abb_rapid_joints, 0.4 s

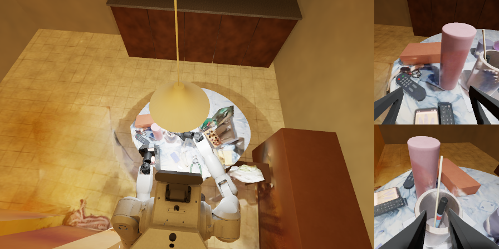R joints -18 -18 34 88 -6 -17 45, 590 84 201, 29 88 -37, 96 -28 7, 30. L joints -29 2 5 -125 7 26 -6, 457 281 211, 93 13 -34, 14 -99 1, 89. Camera 59 -26 1480, 43 2 -90, 8 -100 2
T_ROB_R: MoveAbsJ [-18.3,-17.6,34.0,87.9,-6.0,-16.6,45.0], vmax, fine, tool0;
T_ROB_R: g_MoveTo 29.7;
T_ROB_L: MoveAbsJ [-29.1,1.8,5.1,-124.9,6.5,26.0,-5.9], vmax, fine, tool0;
T_ROB_L: g_MoveTo 89.3;

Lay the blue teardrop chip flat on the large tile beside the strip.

T_ROB_R: MoveAbsJ [-22.8,-22.7,41.3,90.3,0.4,-14.3,53.0], vmax, fine, tool0;
T_ROB_R: g_MoveTo 29.9;
T_ROB_L: MoveAbsJ [-27.4,-1.6,8.4,-124.1,7.8,26.0,-15.0], vmax, fine, tool0;
